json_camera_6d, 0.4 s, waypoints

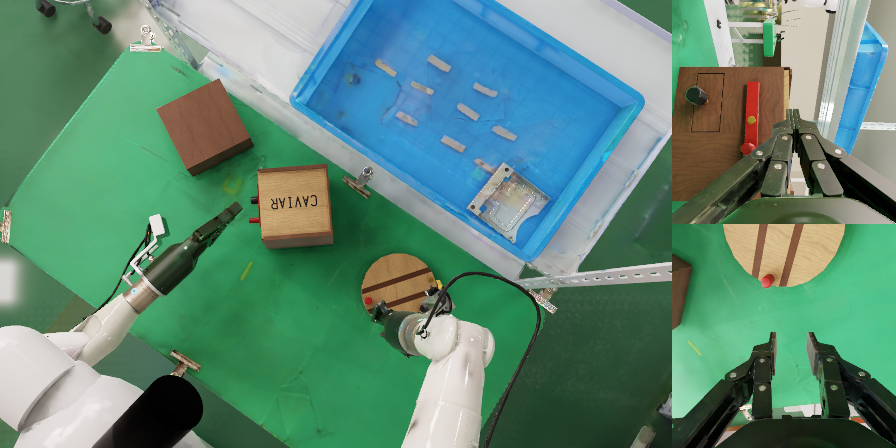R 91 206 1334, -19 8 98, 55 84 4, 29. L -216 -34 1421, 72 -68 11, -1 -16 -99, 0. Camera 1539, 0 -16 -99
{"right": {"position": [0.091, 0.206, 1.334], "rotation": [0.815, -0.540, 0.209, 0.546, 0.837, 0.037], "gripper": 0.029}, "left": {"position": [-0.216, -0.034, 1.421], "rotation": [-0.694, -0.710, 0.122, -0.005, -0.165, -0.986], "gripper": 0.000}}

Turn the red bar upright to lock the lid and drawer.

{"right": {"position": [0.091, 0.206, 1.334], "rotation": [0.815, -0.541, 0.208, 0.546, 0.837, 0.036], "gripper": 0.030}, "left": {"position": [-0.218, -0.016, 1.444], "rotation": [-0.674, -0.728, 0.124, -0.003, -0.165, -0.986], "gripper": 0.000}}
